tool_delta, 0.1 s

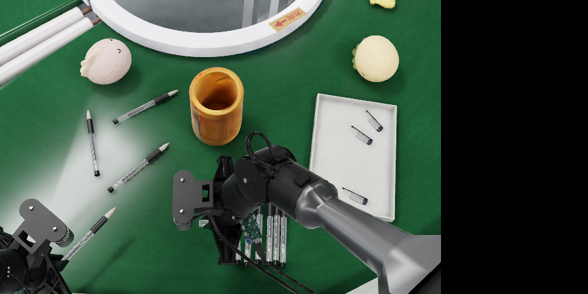R -1 777 262, -32 95 3, 2 3 -100, 12. L -236 774 193, 24 92 31, -78 -1 62, 5. Camera 850, 2 89 45, 100 -2 0

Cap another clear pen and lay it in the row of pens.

R470525512488500478488 L521476497508502512495
